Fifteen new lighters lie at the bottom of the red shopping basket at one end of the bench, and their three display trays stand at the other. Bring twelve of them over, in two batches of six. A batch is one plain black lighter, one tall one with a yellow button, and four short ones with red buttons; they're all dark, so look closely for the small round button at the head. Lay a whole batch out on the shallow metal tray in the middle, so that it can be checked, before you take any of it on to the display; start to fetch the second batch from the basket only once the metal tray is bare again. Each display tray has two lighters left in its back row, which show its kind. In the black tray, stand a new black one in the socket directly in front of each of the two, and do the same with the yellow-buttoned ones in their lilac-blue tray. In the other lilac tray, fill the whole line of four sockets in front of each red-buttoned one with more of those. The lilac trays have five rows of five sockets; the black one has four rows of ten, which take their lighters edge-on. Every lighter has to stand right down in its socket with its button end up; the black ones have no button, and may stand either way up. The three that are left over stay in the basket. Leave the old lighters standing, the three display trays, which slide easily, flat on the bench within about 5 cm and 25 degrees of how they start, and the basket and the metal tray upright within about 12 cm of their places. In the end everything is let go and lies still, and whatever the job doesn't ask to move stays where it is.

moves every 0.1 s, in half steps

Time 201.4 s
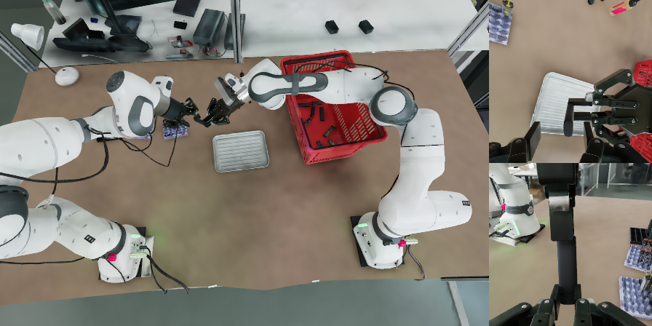C566 R456737402422550462457501590020e611675376 L449724397543588521579452539052e370620287

L527518508500504496500
L522504505501504494500
L520494504501504494500
L519488506501504494500
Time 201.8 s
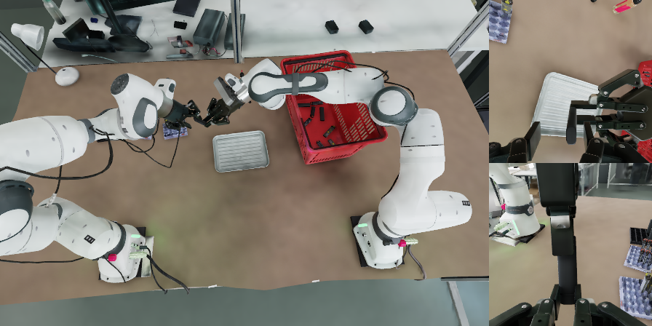C566 R456737402422550462457501590020e611675376 L450727397543588521579453539052e371620290

L519488506501504494500
L519488506501504494500
L516492504501504494500
L510496503
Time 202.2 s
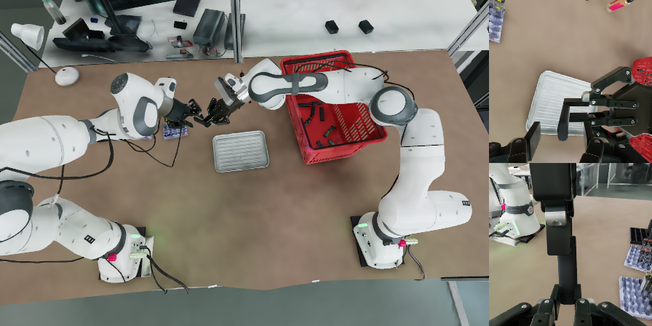C566 R456737402422550462457501590020e611675376 L452725397545587521578450538052e371620290

L503500504
hold
hold
hold
